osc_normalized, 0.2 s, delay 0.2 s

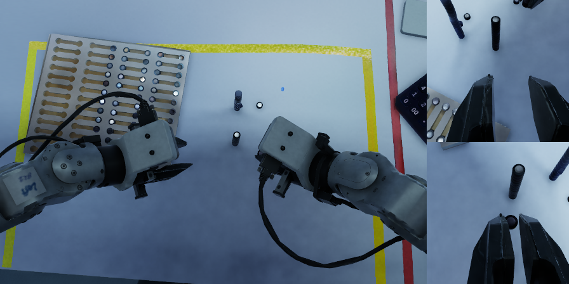R 257 -55 71, 29 63 -72, 90 -44 -3, 9. L 248 60 98, 24 -72 -65, -95 -32 1, 25. Camera 155 -1 689, 19 3 -98, 3 -100 -3

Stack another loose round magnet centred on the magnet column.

[0.009, 0.022, 0.005, 0.004, 0.000, 0.009, 1.00, -0.010, 0.023, -0.001, -0.055, -0.023, 0.115, 0.37]
